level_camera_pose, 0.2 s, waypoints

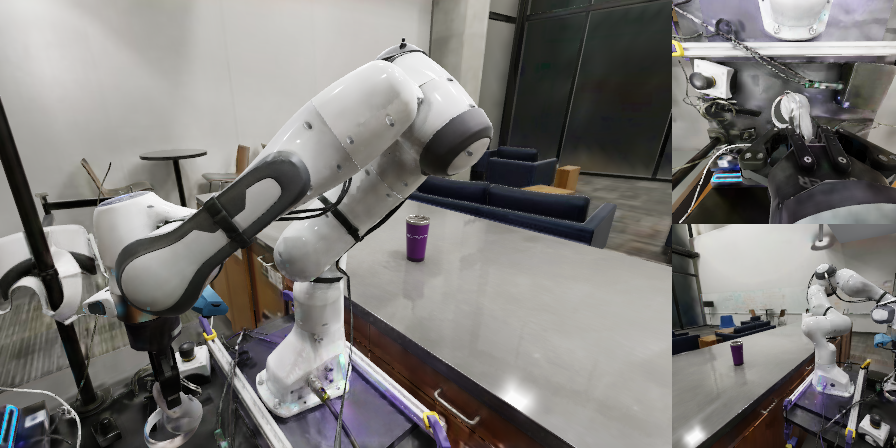R -292 456 426, 2 100 -3, 59 -4 -80, 34. Camera 618, -1 34 94, 100 2 0
R427614357502600497559496420034

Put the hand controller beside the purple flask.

R424605376500600500542500409000
